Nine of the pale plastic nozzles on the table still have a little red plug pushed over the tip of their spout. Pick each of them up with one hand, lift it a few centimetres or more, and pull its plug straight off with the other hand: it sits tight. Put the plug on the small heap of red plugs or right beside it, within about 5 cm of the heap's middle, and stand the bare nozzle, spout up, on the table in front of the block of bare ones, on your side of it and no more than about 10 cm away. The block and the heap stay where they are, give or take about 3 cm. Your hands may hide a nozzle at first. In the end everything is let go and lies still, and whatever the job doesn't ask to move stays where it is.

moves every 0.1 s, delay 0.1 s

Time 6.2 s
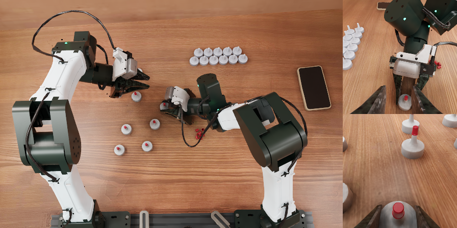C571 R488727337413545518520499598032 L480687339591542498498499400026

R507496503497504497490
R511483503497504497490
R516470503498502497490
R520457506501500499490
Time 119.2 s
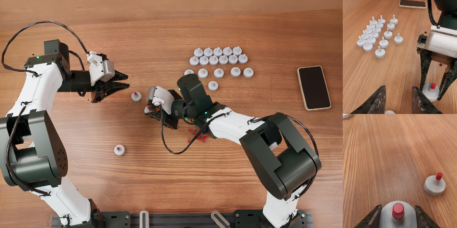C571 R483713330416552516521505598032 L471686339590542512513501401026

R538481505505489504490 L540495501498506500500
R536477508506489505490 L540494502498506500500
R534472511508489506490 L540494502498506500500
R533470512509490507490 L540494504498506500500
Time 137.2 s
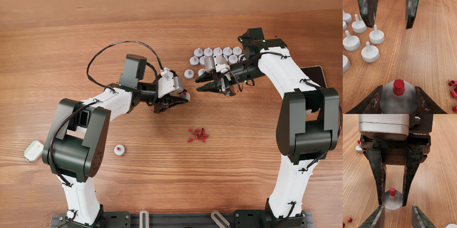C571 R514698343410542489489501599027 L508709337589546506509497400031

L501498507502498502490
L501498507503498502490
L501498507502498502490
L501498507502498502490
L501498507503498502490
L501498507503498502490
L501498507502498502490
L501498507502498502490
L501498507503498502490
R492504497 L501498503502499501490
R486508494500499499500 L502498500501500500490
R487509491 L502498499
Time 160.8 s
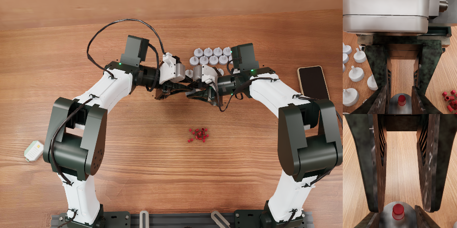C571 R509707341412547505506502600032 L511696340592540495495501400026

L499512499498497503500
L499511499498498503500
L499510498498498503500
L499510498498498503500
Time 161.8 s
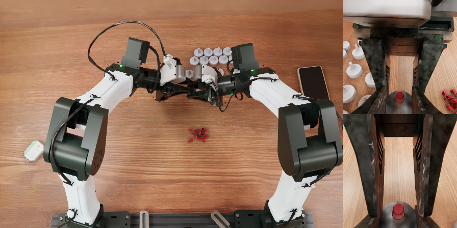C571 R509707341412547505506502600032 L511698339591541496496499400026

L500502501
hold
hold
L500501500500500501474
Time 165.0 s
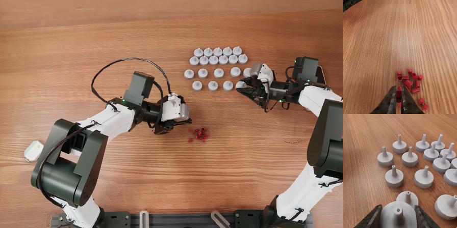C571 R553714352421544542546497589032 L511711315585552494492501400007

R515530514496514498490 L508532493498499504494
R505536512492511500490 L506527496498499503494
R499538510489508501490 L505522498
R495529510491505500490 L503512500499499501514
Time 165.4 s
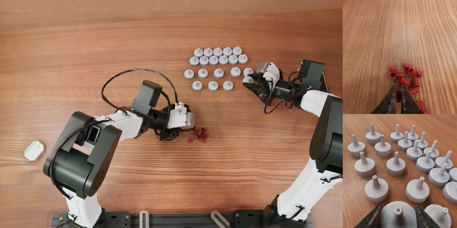C571 R556721356425544549553497585032 L513720314584554493492500400007

R495520511493504500490 L501505500499499501511
R500509511496503499490 L500500500500499500507
R503504511498503498490
R504503508499503498514 L502485503504500498500
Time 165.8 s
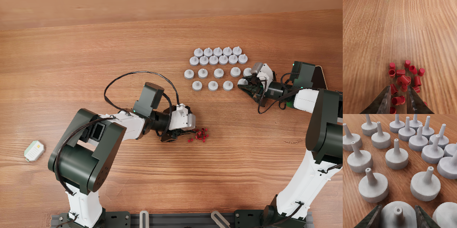C571 R554725357424545547553501585032 L513721313583555493493499400017

R504504505498503498512 L504470507509500496500
R503505504498503498508 L505467508510500496500
R503505505498503498500 L497458507508500496500
R503505504498503498500 L488456504505500497500
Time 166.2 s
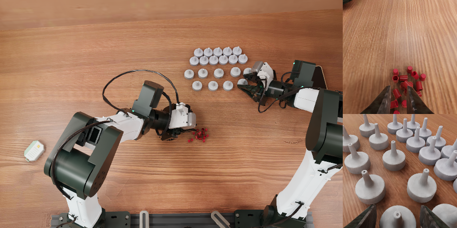C571 R554725358425546547554501584043 L513715313584554495493501400017

R504490508503503497500 L481457505504499497500
R506475511507503496500 L477456510506499496500
R506473511507503496500 L483463511506500495500
R506460512510503496500 L482464511507501494539
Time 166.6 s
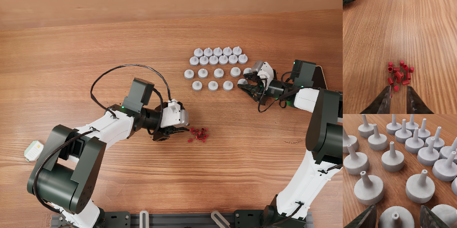C571 R554722359425545549554499584043 L506710313583556495497496400017

R506452513512503495500 L479465510507502494539
R506458511511503496500 L482467510508502494519
R512463504507503497500 L483471511510502494500
R518469496503503498500 L481476509508502494500
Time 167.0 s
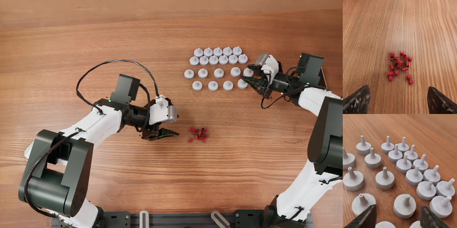C571 R555712360426542553554490584043 L499706313583555494498493400056

R526470491501504500500 L485485509507501495500
R532467490502505500500 L493491511509501494500
R533469489503504501514 L500492509508502495500
R529472490504503501514 L500493505504501496500
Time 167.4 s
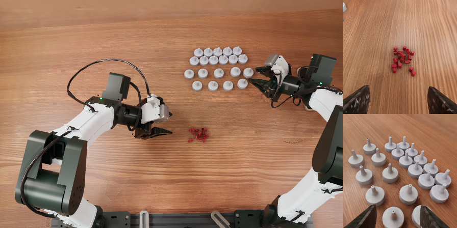C571 R563707353427544552558500581052 L496706314584554496498497400056

R524476494505502500507 L499494503502501497500
R519482496505502500500 L499493503502501497500
R517485497505501499500 L499493503502501496500
R516488497504502499500 L499492503502500496500
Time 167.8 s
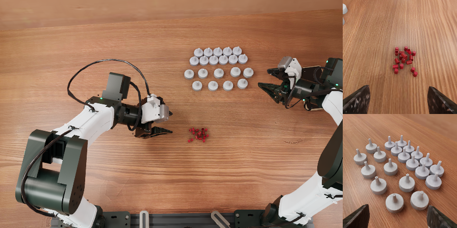C571 R567706350427543553559503580056 L496706314584554496497497400056

R515489498504502499500 L499492503502500497500
R511491500504502499500 L499492503502500497500
R508494501503501499500 L499492503502500497500
R506497502 L499492503502500497500
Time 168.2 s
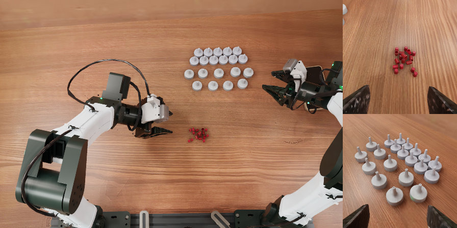C571 R570706349427542553560503580056 L496706314584554496497497400056

R506500502502502499500 L499492503502500497500
R506501502 L499492503502500497500
R505501501 L499493503502500497500
R504502499 L500494502502501498500
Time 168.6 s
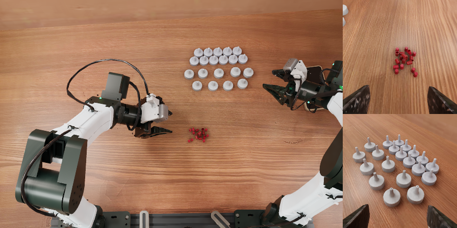C571 R570705350427542554560500580056 L495706315585553497498497400056

R504502499 L501495502
R504502499 L501495502
R504502499 L501495502
R504502499 L501495502
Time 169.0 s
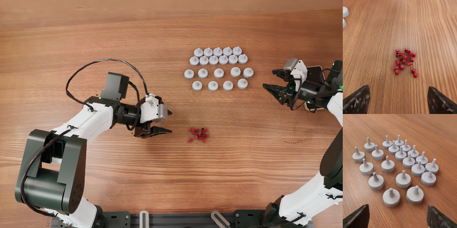C571 R570705350427542555560500580056 L495705315585552496497497400056

R504502499 L501495502
R504503498 L501496502
R502502498 L501496502
R501501499 L500496502
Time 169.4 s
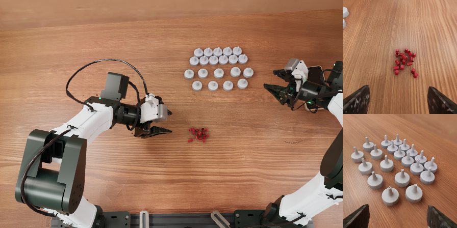C571 R571706350428542555561501579056 L495705315585552496497498400056

L500496502
L500496502
L501496503
L501496503
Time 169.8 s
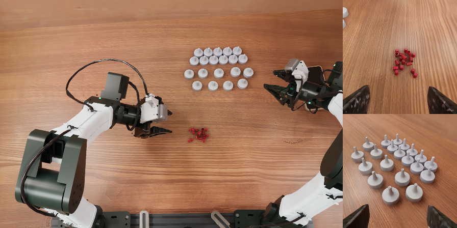C571 R571706350428542555561501579056 L495705315585552496497498400056

L500496503
L500496503
L501496503
L501496503
L501496503
L501496503
L501496503
L501496503
L500497502
L500498501
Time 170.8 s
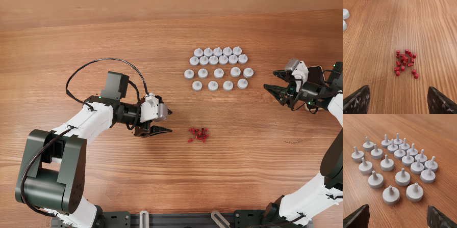C571 R571706350428542555561501579056 L496705315585552496497498400056

done
